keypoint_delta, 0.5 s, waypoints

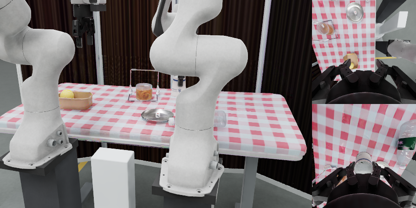R 105 385 1370, -3 100 2, 7 2 -100, 58. L -285 208 1283, -1 100 -4, -26 -4 -97, 85. Camera 518, 0 34 94, 100 0 0

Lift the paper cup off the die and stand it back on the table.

R540507538505503494506499494
